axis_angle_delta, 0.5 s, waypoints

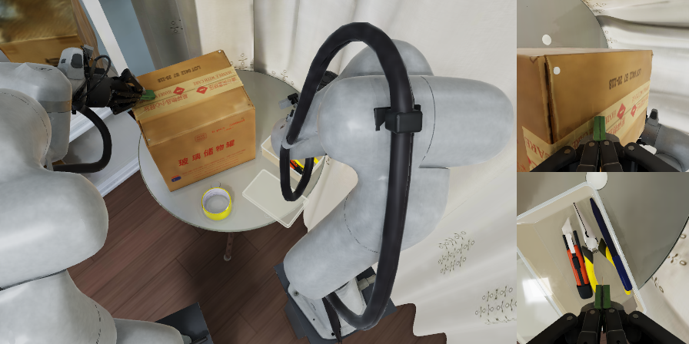R 335 -352 73, 7 0 -100, 5 -100 1, 4. L 544 3 284, 6 -80 -60, 4 -60 80, 0. Camera -119 5 1055, 41 -19 -89, -42 -91 0

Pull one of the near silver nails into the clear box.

right position: 0.0 0.0 0.0; gripper: 2.0
left position: -0.2 0.3 -1.5; rotation: 0.98 0.18 -0.01 1.6; gripper: 0.0
